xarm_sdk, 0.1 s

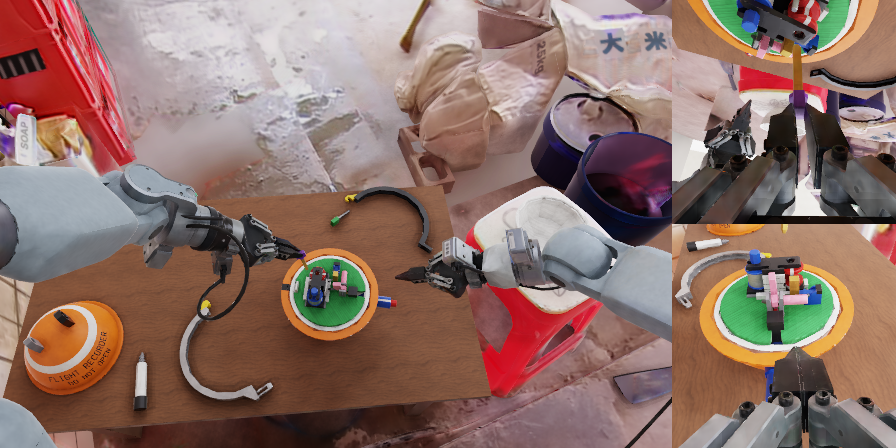R 426 -112 602, 16 86 -49, 98 -18 1, 0. L 460 73 662, 5 -73 -68, 96 23 -18, 7. Camera 103 31 1381, 50 -4 -87, -8 -100 0
right.set_servo_cartesian([426.3, -112.4, 602.2, 179.2, -60.9, 80.3])
right.set_gripper_position(0)
left.set_servo_cartesian([460.4, 72.6, 662.2, -165.5, 45.2, 114.0])
left.set_gripper_position(55)

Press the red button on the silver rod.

right.set_servo_cartesian([426.1, -112.1, 602.3, 179.1, -60.9, 80.4])
left.set_servo_cartesian([460.9, 61.0, 663.7, -171.9, 43.4, 101.1])
left.set_gripper_position(0)
